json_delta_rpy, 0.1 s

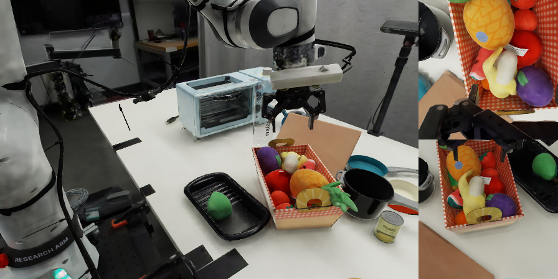R 579 -96 204, 7 -8 -99, -77 63 -10, 88. Camera 95 -462 512, 46 74 -50, 83 -55 -4

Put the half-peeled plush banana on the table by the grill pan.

{"arm": {"position": {"x": 1.2, "y": -0.2, "z": -3.4}, "rotation": {"roll": -0.1, "pitch": -0.2, "yaw": 0.5}}}
